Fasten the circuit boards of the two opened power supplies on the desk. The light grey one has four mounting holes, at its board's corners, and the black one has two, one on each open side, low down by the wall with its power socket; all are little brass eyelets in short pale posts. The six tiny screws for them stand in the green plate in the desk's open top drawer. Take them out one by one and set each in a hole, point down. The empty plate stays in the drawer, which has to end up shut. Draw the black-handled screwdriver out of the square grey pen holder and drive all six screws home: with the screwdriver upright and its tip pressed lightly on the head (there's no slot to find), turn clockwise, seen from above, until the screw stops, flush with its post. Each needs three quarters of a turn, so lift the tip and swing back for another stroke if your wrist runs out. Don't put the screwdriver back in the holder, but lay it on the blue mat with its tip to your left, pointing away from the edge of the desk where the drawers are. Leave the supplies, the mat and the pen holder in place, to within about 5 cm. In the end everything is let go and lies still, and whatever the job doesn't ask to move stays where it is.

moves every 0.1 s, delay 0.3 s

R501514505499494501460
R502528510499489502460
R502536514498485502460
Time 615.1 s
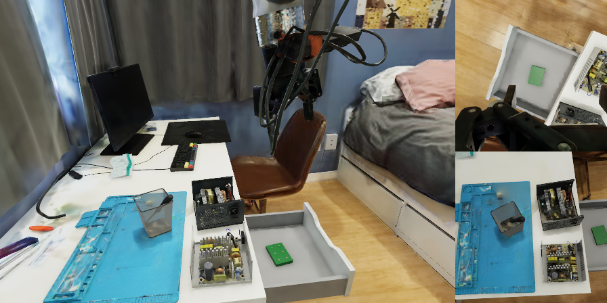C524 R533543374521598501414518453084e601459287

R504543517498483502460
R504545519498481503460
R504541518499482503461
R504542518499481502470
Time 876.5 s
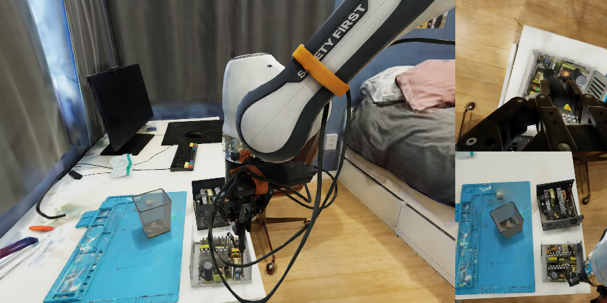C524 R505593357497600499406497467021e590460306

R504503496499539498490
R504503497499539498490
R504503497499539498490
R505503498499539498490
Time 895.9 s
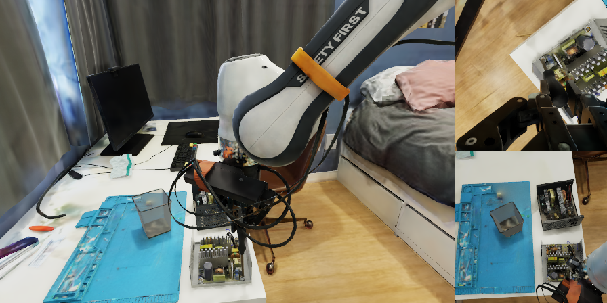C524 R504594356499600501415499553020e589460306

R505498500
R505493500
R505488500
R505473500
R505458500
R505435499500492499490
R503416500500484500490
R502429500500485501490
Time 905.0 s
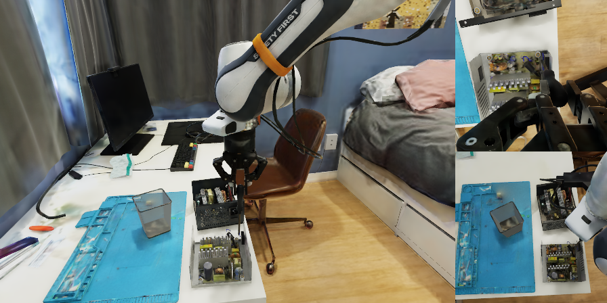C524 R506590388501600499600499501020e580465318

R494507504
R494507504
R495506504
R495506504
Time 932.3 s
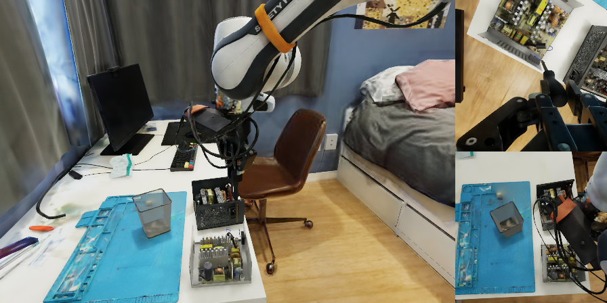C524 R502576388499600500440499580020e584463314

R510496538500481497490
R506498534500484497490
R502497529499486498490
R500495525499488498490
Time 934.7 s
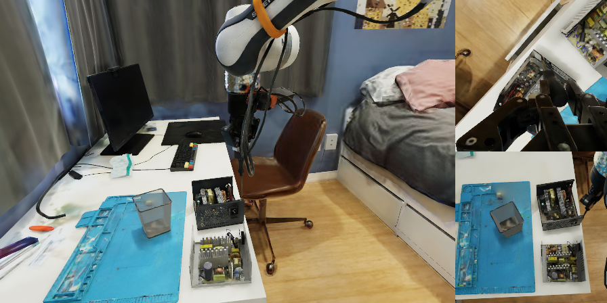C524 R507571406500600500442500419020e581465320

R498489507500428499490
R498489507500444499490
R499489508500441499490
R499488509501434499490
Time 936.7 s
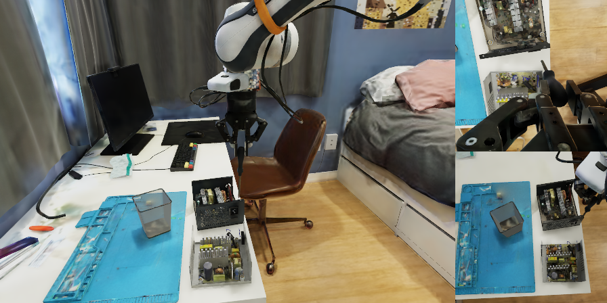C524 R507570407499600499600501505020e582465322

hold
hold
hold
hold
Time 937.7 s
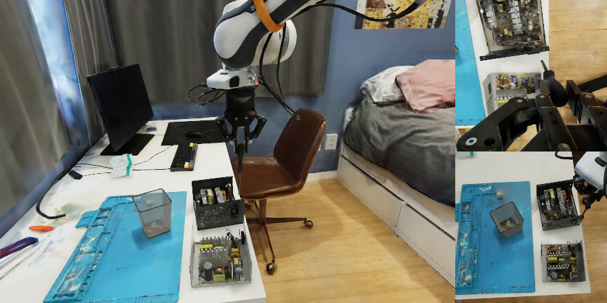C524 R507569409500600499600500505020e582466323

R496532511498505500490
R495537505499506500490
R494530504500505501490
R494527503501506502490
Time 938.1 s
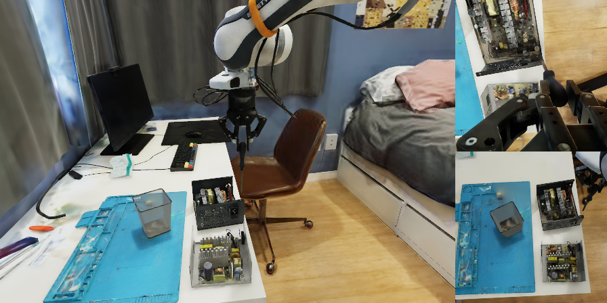C524 R508572416501600497600499502020e579469329

R495523502502506502490
R496521502502507502490
R497520500502506502490
R498518500502506501490
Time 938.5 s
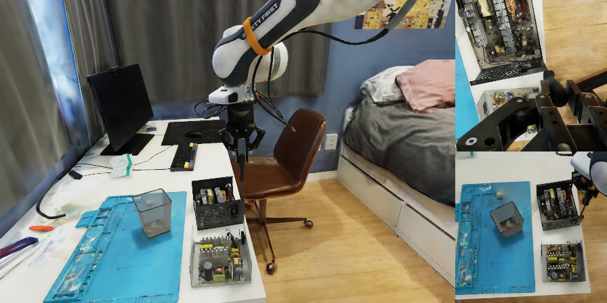C524 R508581417503600495600498500020e577472333

R498513499502505501490
R499511500502506501490
R499510500502507501490
R499511500502508501490
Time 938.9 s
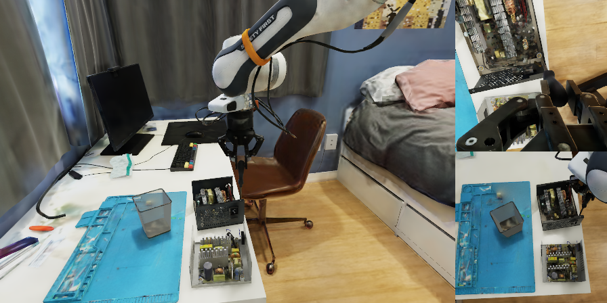C524 R507586417502600495600498498020e576474335

R499510499502507501490
R499510499502508501490
R499510499502509501490
R498508499502507502490
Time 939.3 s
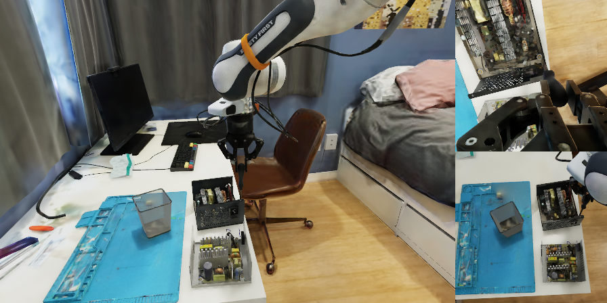C524 R508588417502600495600497494020e575474336

R498506499502506502490
R498504499502504502490
R498503499502504502490
R498502499502504502490
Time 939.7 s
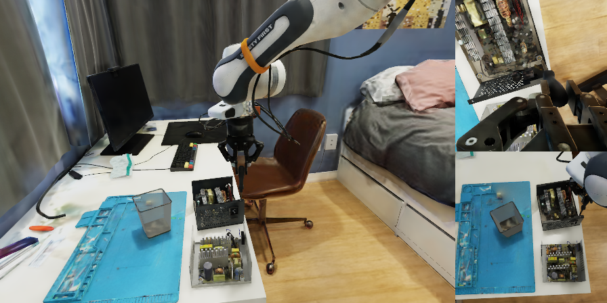C524 R508591417502600494599497490020e575475336

R498502499502504502490
R499502497502503501490
R499500496
R499499496
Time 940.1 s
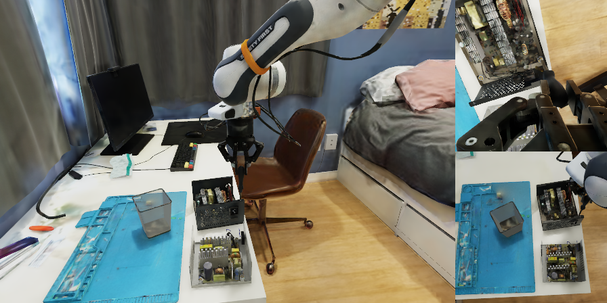C524 R508591418502600495599498488020e574475336

R499497497
R500496497
R501497498
R501499499
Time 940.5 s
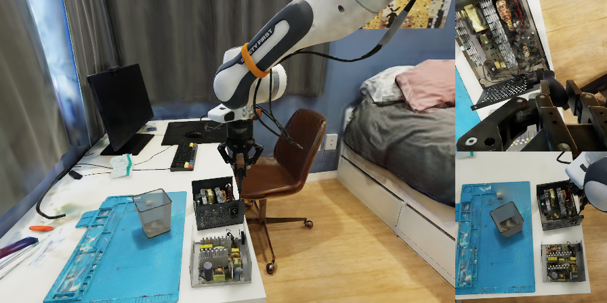C524 R507592418501600497599499486020e574475336

R501500500
hold
hold
hold
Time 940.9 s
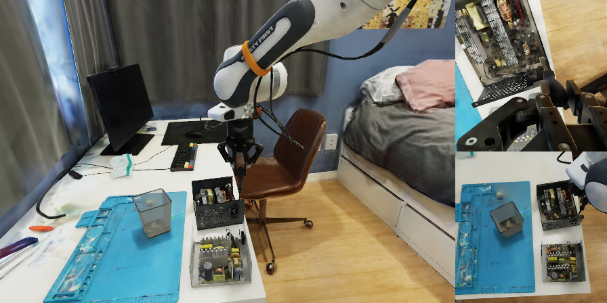C524 R507591417501600497599499486020e575474335

R500501501499501500490
R500502501499502500490
R500502501
R500502501
R499502500
R499502500
R500502500
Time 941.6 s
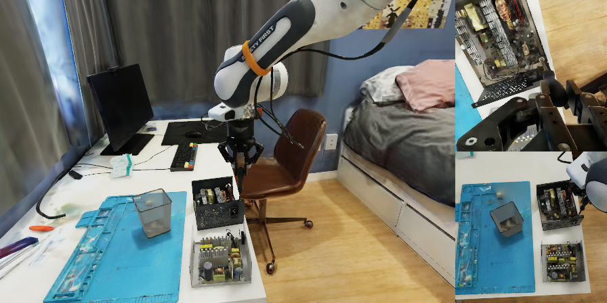C524 R507591417500600497599499485020e575474335

hold
hold
hold
hold
hold
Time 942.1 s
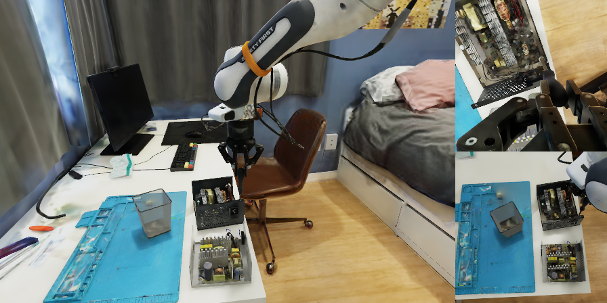C524 R507592417501600496599499484020e575474335

hold
hold
hold
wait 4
R500501500500501500490
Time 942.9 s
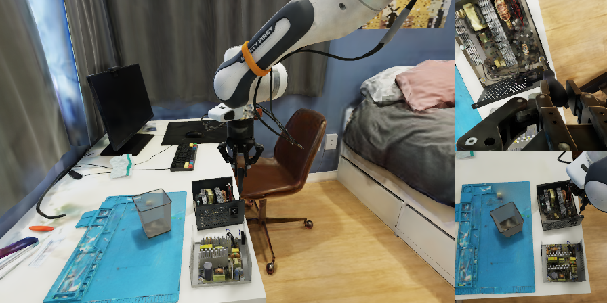C524 R507592417501600496599499484020e574474335

R499501500500503500490
hold
hold
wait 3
R500501500
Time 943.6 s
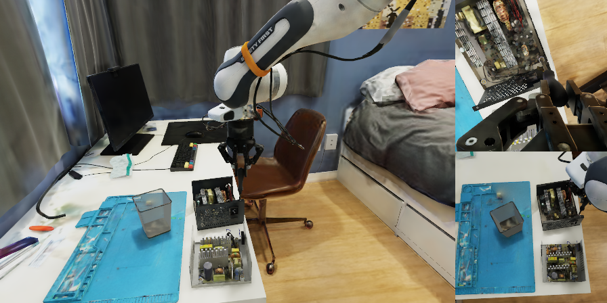C524 R507592417501600496598499482020e574475336

R500502500500502500490
hold
hold
hold
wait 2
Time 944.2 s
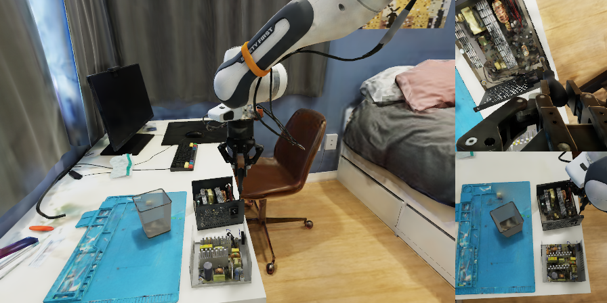C524 R507592417501600496598499480020e574475336

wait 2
R500502500500503500490
R500502499500507500490
R501502498500513499490
R501503498500517499490
R502503497500521499490
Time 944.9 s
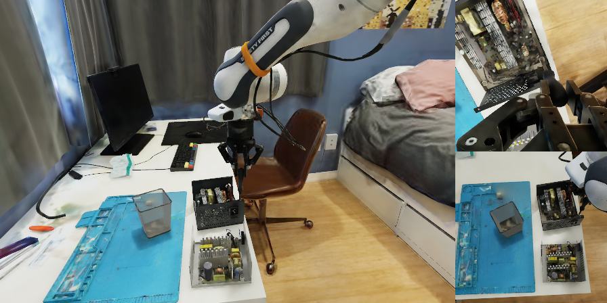C524 R507592417501600496598498478020e574475336

R502502496500524499490
R503502494500526498490
R503502493501527498490
R503502493501527498490
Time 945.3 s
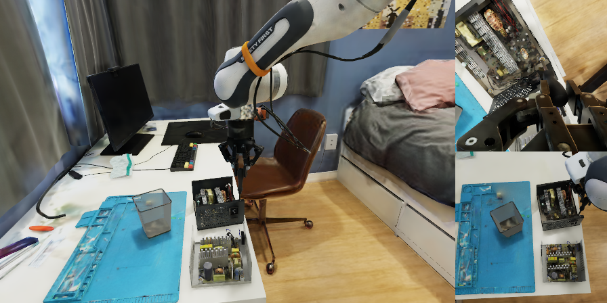C524 R507592417500600495593498464020e574475336

R503502493500527498490
R503502493500528498490
R504502493500528498490
R504502493500528498490
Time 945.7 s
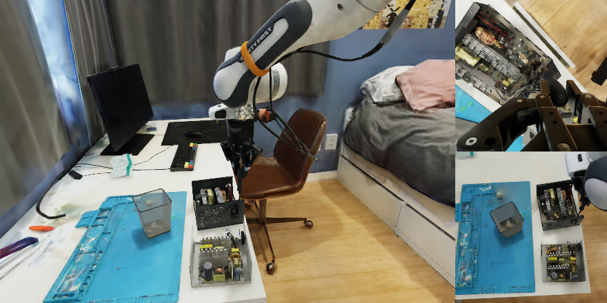C524 R507592417500600495577497437020e574475335

R503502493500527498490
R504502493500523498490
R505502494501519498490
R505501495501512498490
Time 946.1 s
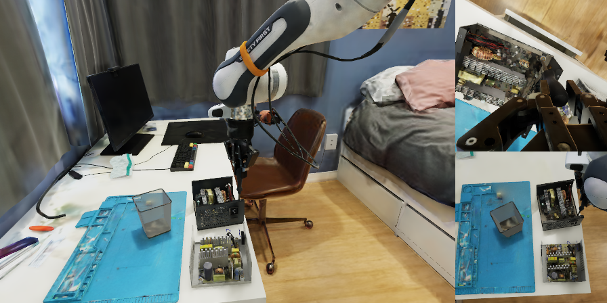C524 R507592416500600494556496417020e573475335

R505501495501506499490
R505501495501503499490
R505501495
R505501495
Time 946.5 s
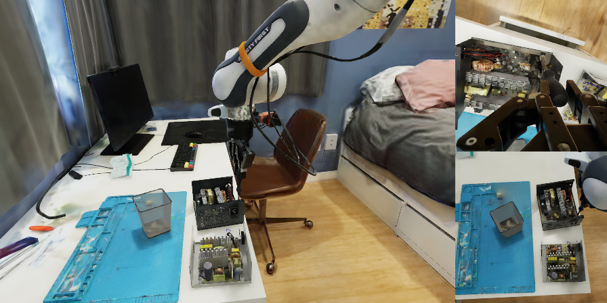C524 R507592416500600494540495408020e573475334

R505501495
R505501495
R505501496
R505501496
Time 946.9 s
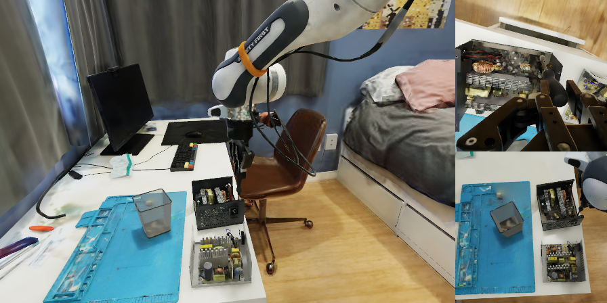C524 R507592416500600494538495408020e573475334

R504501496
R503501497
R502501497
R501501498
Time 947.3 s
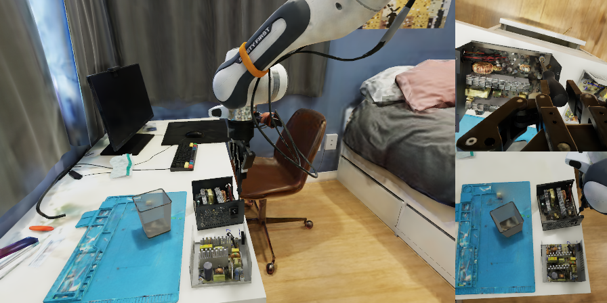C524 R507593416500600496537496407020e573474333

hold
hold
R500501498499503499490
R500502498499508499490
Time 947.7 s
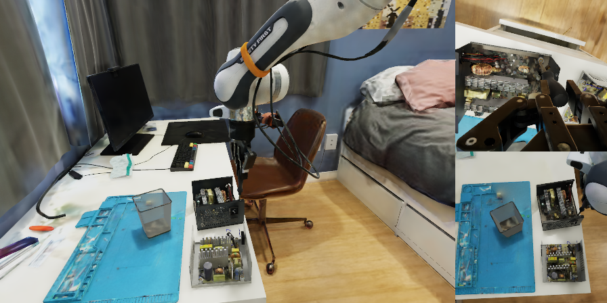C524 R508593415500600496537496407021e573474333

R500502498499516499490
R500502498499522498490
R500503498499528498490
R500503498499531498490
R500503499499534499490
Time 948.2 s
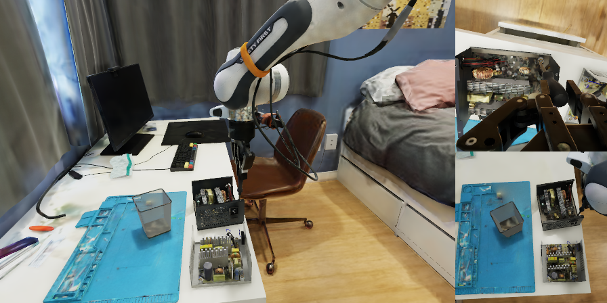C524 R508593415500600496528496404021e573474333

R500503499499535499490
R500503500499536499490
R499503500499536499490
R498503501499536499490
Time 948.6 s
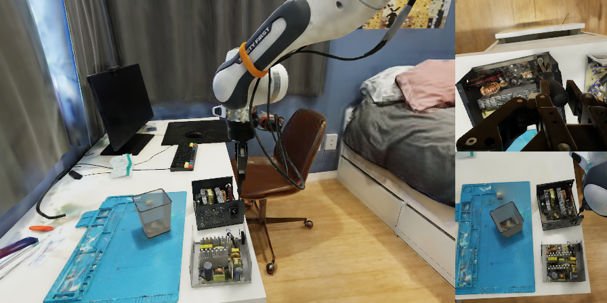C524 R507593414500600495496495400021e572473332

R498503501499536498490
R498503502499536498490
R498503503500536498490
R498503503500536499490
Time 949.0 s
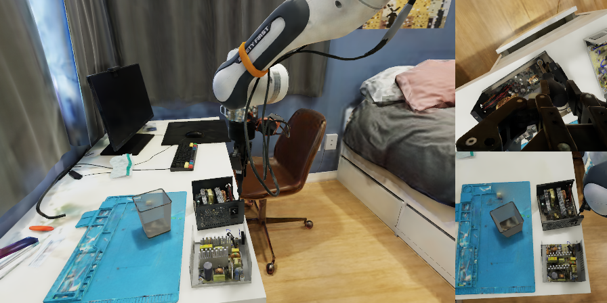C524 R507593414499600495460495409021e572473331

R498503504500536499490
R498503505500536499490
R498502506500536499490
R498502507500536498490
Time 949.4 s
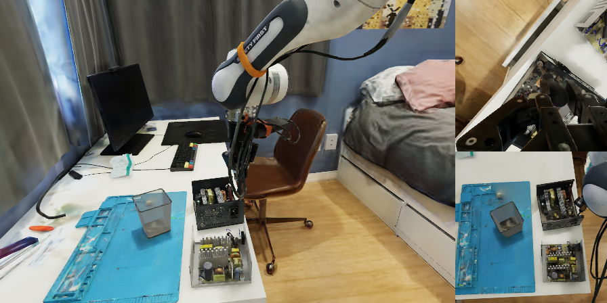C524 R507593413499600494429495430021e571473330

R498502508501536498490
R498502509501530498490
R499502509501525499490
R500502510501516499490
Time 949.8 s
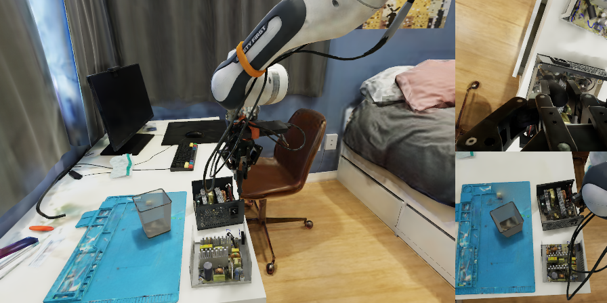C524 R507593413498600494408496460021e570473330

R500502510501509499490
R501502510501504499490
R500502510
R500502510
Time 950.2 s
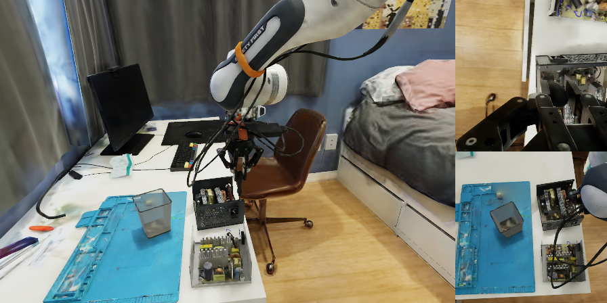C524 R506593412498600494401497483021e570473329

R500502510
R500502510
R499502509
R498502507
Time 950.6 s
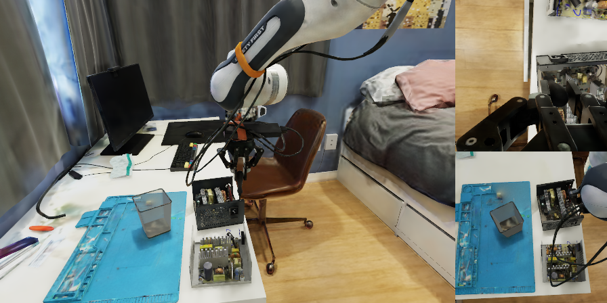C524 R506593412498600494401497485021e570473329

R498502505
R498502504
R498502503
R498503502
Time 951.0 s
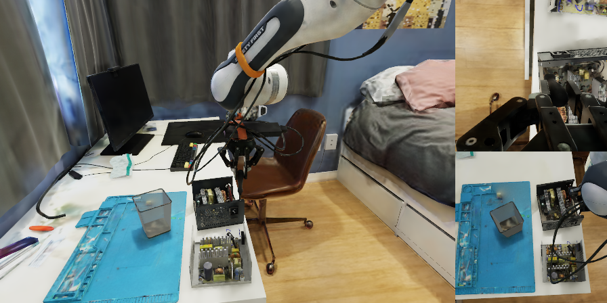C524 R507593414498600495401498486021e570473329

R498503502
R498503502
R498503502500504500490
R497503502500508500490
R497503502500516499490
R497503502500522499490
R497503501500528499490
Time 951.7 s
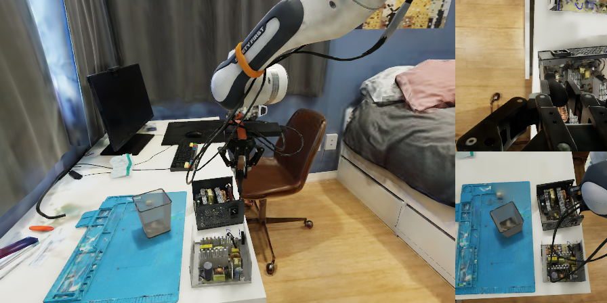C524 R507593414498600495401498488021e569474329

R497503501500531499490
R497503501500534499490
R497503500499535499490
R496503500499535499490
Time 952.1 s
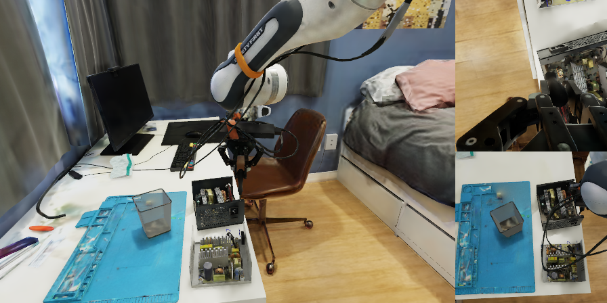C524 R507593415498600496401499512021e569474329

R496503500499535499490
R496503499499536499490
R495503499499536499490
R495503499499536499490
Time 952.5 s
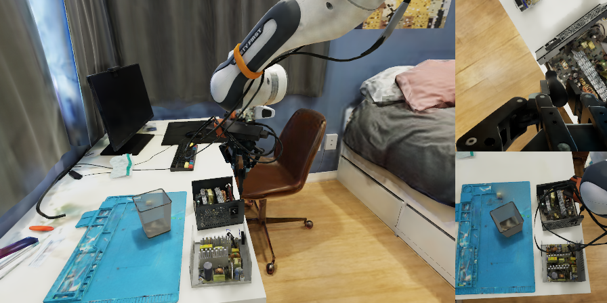C524 R507593416498600496411500546021e568474328

R494503499499536499490
R494503498499536499490
R494503498499536499490
R494503498499536500490
